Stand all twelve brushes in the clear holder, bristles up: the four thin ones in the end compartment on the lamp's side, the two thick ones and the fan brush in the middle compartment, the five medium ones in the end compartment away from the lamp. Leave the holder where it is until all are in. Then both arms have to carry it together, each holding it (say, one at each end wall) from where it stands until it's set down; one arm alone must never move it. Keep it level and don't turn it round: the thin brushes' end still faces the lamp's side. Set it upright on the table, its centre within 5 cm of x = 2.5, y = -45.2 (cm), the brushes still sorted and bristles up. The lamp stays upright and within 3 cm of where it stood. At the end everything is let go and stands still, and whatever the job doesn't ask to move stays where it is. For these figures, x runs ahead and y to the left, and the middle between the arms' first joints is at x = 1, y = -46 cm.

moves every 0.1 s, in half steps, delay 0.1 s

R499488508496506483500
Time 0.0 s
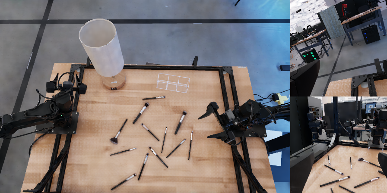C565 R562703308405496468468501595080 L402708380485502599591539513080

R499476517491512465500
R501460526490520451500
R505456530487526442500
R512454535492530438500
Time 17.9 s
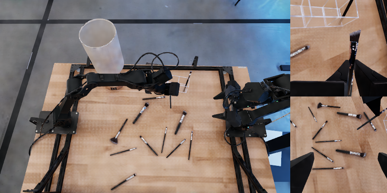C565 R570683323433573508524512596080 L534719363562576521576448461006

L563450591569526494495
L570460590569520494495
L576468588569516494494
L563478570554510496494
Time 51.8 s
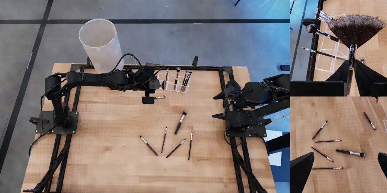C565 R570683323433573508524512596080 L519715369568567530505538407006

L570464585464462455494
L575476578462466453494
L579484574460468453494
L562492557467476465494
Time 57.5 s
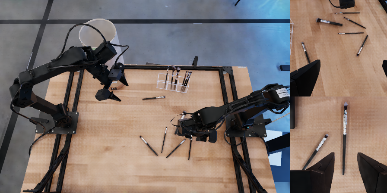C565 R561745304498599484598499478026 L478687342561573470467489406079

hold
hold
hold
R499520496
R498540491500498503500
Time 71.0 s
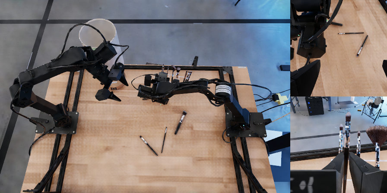C565 R525729392516536592598501482005 L478687342561573470467489406079

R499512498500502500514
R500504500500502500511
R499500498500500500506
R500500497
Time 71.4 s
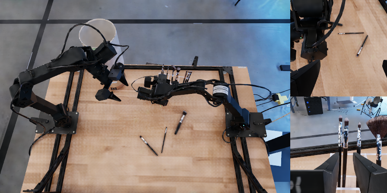C565 R525732391517536592598501481016 L478687342561573470467489406079

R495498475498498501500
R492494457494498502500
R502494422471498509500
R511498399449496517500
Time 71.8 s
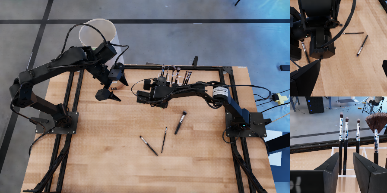C565 R525731385516539591598502482016 L478687342561573470467489406079

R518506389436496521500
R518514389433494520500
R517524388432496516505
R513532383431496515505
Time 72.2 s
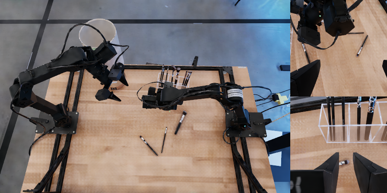C565 R528732363506575565598507483016 L478687342561573470467489406079

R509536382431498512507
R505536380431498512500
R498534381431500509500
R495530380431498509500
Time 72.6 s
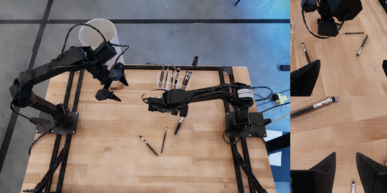C565 R529739339498597523598507480023 L478687342561573470467489406079

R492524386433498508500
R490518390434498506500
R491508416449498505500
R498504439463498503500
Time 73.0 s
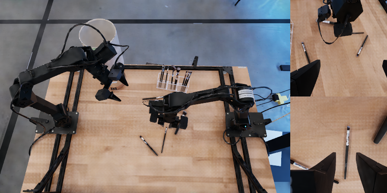C565 R528743317493597478598502478024 L478687342561573470467489406079

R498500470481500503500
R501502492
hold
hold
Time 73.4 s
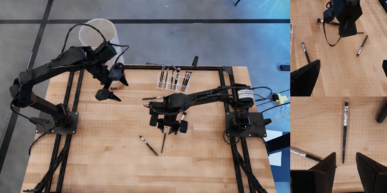C565 R527743312492594466597501478024 L478687342561573470467489406079

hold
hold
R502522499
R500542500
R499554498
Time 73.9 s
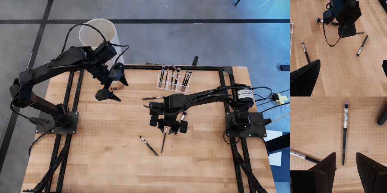C565 R527746312492594467597501478024 L478687342561573470467489406079

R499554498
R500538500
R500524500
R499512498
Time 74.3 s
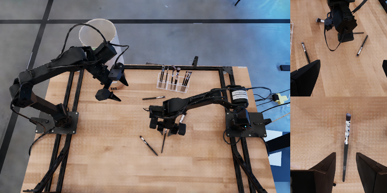C565 R527755312492594467597501478024 L478687342561573470467489406079

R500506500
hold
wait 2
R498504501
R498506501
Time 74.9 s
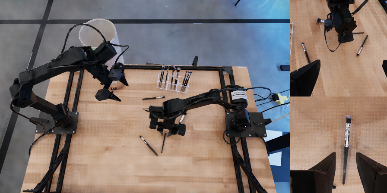C565 R527756312492594467597501478024 L478687342561573470467489406079

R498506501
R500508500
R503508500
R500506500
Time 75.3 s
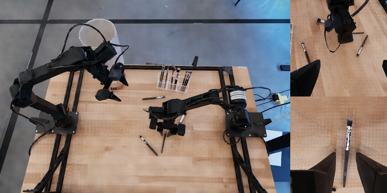C565 R527757312492594467597501478024 L478687342561573470467489406079

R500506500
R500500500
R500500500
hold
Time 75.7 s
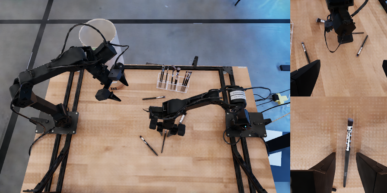C565 R527757312491594466597501477024 L478687342561573470467489406079

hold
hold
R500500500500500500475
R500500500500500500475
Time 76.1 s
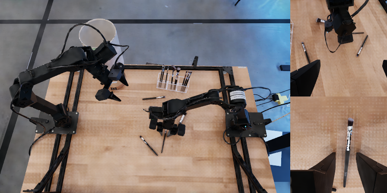C565 R527757311491594466597501478018 L478687342561573470467489406079

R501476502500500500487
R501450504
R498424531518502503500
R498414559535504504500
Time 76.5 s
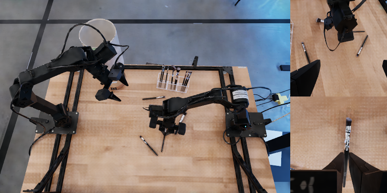C565 R527751313491594468597501477004 L478687342561573470467489406079

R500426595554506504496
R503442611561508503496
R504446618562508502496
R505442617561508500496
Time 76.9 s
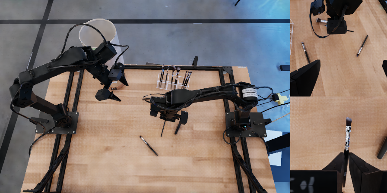C565 R527738331489599504596512476004 L478687342561573470467489406079

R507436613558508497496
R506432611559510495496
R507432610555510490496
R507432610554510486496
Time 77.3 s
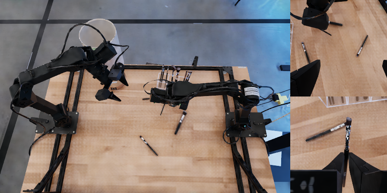C565 R528725354493590544595519477004 L478687342561573470467489406079

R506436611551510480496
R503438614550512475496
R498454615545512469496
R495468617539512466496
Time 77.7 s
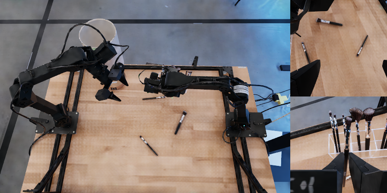C565 R528713377509569572596513476004 L478687342561573470467489406079

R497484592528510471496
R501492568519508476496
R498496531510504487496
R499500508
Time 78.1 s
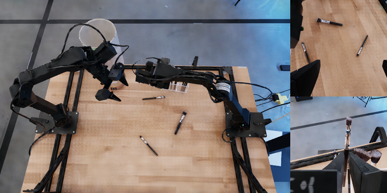C565 R528710394525552582596499471004 L478687342561573470467489406079

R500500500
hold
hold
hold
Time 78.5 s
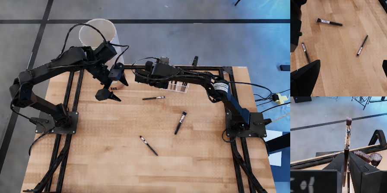C565 R528710394526551582596498471004 L478687342561573470467489406079

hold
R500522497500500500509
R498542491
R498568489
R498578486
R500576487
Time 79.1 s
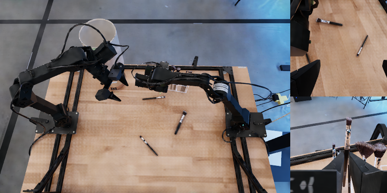C565 R528720393526551582596498471005 L478687342561573470467489406079

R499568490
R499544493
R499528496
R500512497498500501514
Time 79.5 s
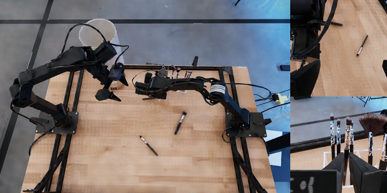C565 R527731391525551582596498471005 L478687342561573470467489406079

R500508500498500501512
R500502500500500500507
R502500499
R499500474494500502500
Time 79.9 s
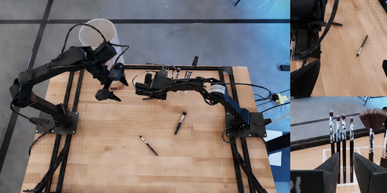C565 R527732390525551582596499471016 L478687342561573470467489406079

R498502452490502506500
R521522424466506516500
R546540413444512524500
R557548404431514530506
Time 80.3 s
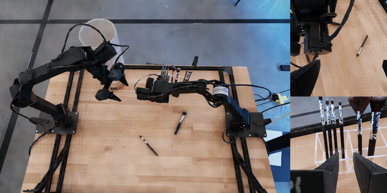C565 R530735379524565572595501468016 L478687342561573470467489406079

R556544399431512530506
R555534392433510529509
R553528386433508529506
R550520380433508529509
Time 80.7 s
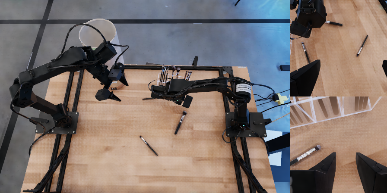C565 R541742358511594532591503459025 L478687342561573470467489406079

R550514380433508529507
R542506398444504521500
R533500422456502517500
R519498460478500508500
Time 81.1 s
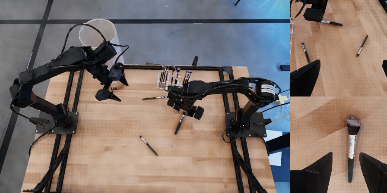C565 R550744337495599490589500454032 L478687342561573470467489406079

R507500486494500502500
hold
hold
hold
